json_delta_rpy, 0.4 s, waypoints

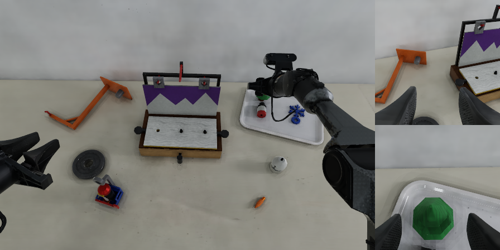R 642 -263 76, 65 1 -76, 1 -100 -1, 63. L 316 275 235, 89 -31 -34, -32 -95 0, 42. Camera 91 -20 628, 58 2 -81, 4 -100 0

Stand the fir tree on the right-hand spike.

{"right": {"position": {"x": 15.5, "y": 2.6, "z": -19.0}, "rotation": {"roll": -0.3, "pitch": 0.0, "yaw": 0.2}}, "left": {"position": {"x": 0.0, "y": 0.0, "z": -0.1}, "grip": 0.44}}
